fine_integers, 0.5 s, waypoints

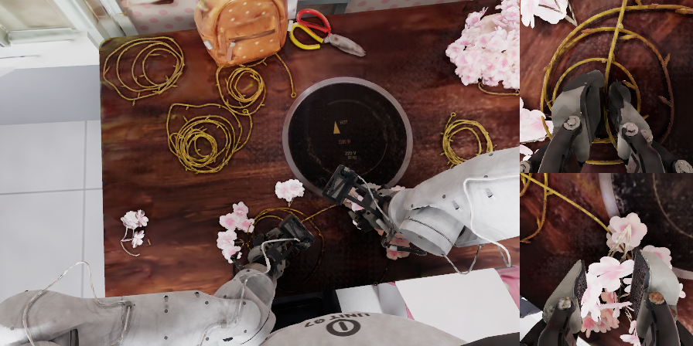R 274 -151 89, 21 23 -95, 74 -67 0, 40. L 236 22 25, 49 -40 -77, -79 -57 -20, 4. Camera 227 73 930, 18 -3 -98, -16 -99 0
27411,-15123,8878,-27262,-12025,-4354,3956,23649,2245,2538,24886,-13857,10032,365

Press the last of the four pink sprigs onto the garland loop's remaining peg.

19721,-15028,8748,-22247,-18936,-3463,0,23554,2200,2537,24892,-13863,10102,0
